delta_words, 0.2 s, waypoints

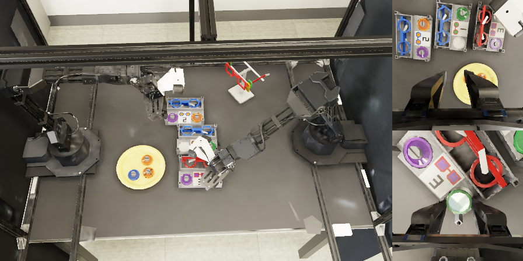R 65 1148 497, -14 98 11, 64 1 77, 40. L -100 941 641, 33 94 3, 10 0 -99, 29. Camera 1175, 0 86 52, 100 0 0

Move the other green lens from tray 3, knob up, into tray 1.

R left 7 up 19 away 2 tipnear 1 cw 1 tipleft 1 close 40 L left 2 near 5 cw 1 tipright 6 close 1
